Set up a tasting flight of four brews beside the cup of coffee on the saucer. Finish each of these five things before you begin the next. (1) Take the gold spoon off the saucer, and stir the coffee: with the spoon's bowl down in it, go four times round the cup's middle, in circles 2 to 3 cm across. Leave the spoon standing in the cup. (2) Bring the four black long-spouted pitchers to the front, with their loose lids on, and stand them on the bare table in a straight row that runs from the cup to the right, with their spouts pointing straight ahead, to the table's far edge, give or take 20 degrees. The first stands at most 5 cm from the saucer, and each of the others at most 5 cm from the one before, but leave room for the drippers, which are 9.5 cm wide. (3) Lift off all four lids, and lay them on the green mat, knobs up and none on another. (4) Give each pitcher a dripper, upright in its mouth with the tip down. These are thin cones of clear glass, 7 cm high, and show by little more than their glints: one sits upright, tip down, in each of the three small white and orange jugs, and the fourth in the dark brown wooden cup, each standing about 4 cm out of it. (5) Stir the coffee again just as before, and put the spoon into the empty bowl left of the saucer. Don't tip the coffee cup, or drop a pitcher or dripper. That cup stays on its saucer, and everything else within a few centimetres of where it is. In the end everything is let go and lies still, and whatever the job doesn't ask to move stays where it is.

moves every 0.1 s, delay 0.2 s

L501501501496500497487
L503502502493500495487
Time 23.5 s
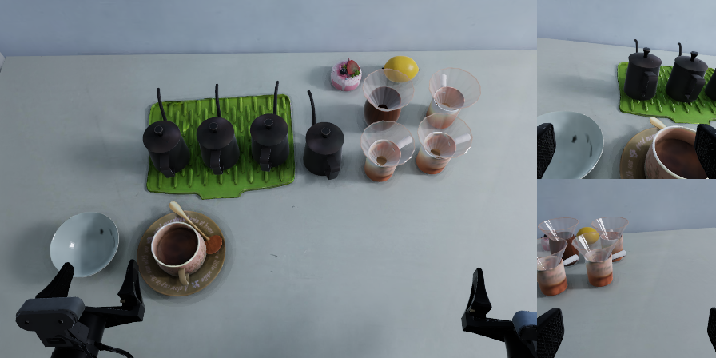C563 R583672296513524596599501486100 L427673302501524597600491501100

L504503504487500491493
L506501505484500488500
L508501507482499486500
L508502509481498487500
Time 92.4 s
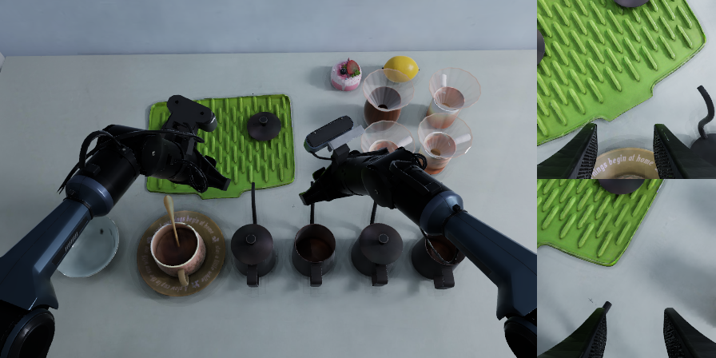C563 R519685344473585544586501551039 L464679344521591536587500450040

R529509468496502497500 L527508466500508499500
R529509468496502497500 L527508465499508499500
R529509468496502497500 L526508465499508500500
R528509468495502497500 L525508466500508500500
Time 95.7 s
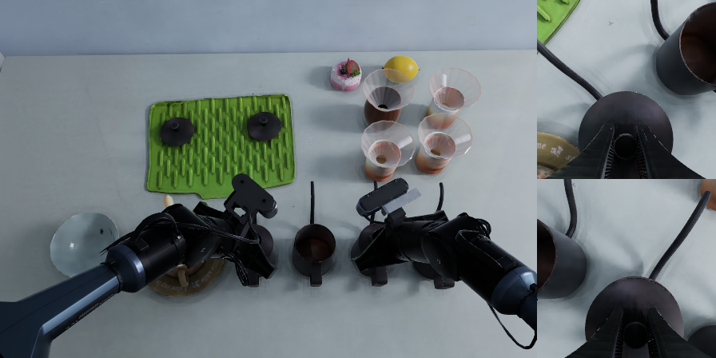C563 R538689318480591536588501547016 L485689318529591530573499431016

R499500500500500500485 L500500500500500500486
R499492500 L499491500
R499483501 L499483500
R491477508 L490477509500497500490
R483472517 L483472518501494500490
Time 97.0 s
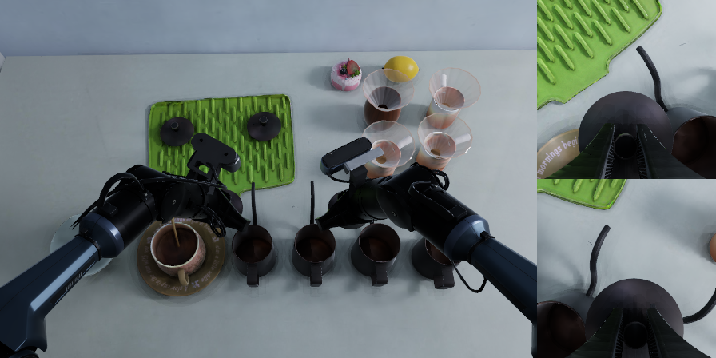C563 R523683335481591536589501546015 L468684335522591535586499449016

R467494528 L470507534502490500490
R467494528 L471509535503490500490
R467494528 L472511534503490500490
R467495528501501501490 L472512534503489499490
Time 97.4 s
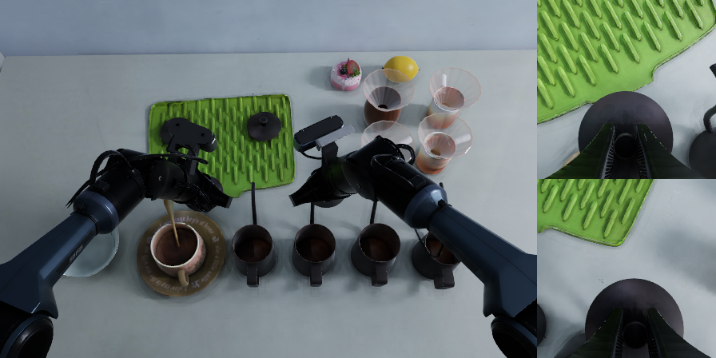C563 R511683346481591536589501545015 L458689345516592537592499462016

R468498528 L471512534503489499490
R468501528 L471512534503489500490
R469506526 L471512534503488500490
R470510525501501500490 L471512534503488500490
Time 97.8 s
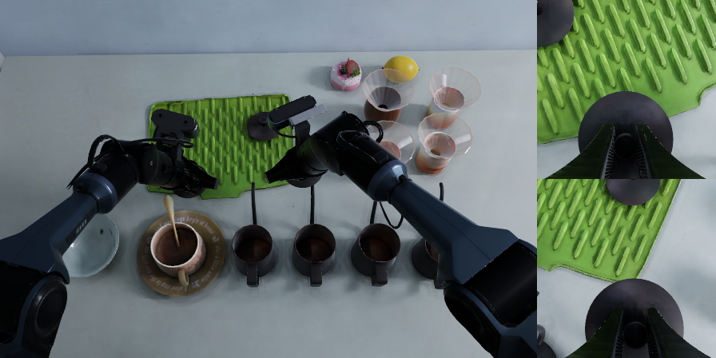C563 R503684354481591536590501544015 L451695354512592538596499471016

R473515522 L472516532503489500490
R475519521 L474520529503491500490
R477522519 L482518521503494501490
R480522517501501501490 L488513514502497501490
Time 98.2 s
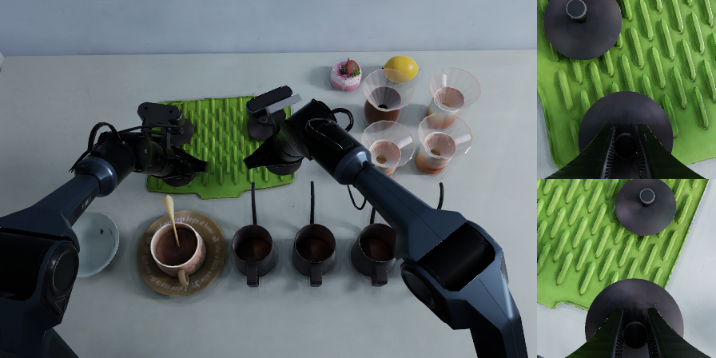C563 R494693363482592536590501543015 L443704363507592539599498485016

R485514512 L493505510
R488511508 L495498508
R490508507 L496497508
R490507506 L496497508503500501490
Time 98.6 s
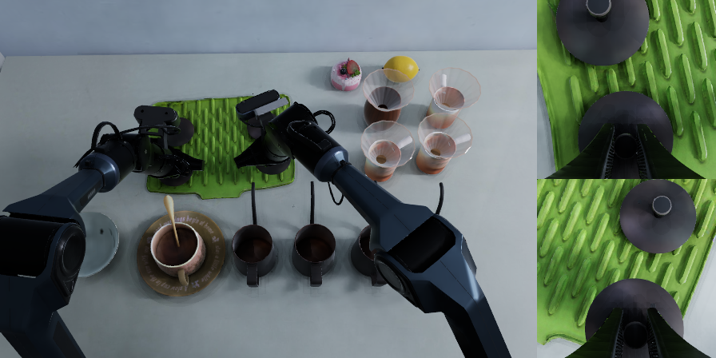C563 R491700367483592535591500542015 L441707364506592539599499487016

R491505506503500502490 L497497508503500501490
R491502506503500502490 L497497507
R491498506503499503490 L496497507
R491498506503499503490 L497497506
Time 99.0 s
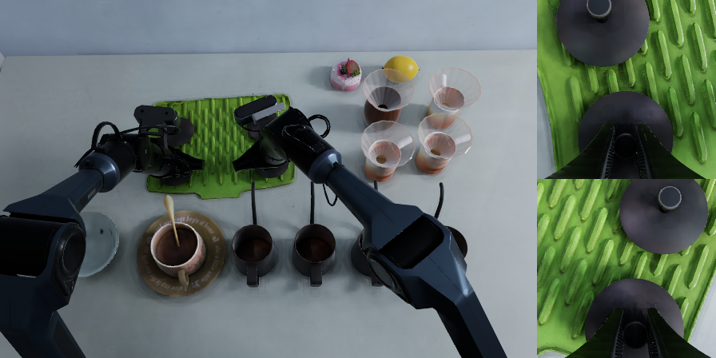C563 R490705368484593535591500541015 L441707365506591540599499487016

R492498505504499503490 L497497504
R492498505504499503490 L498497502
R493499505503499503490 L499498500
R494498503502499502490 L500498499
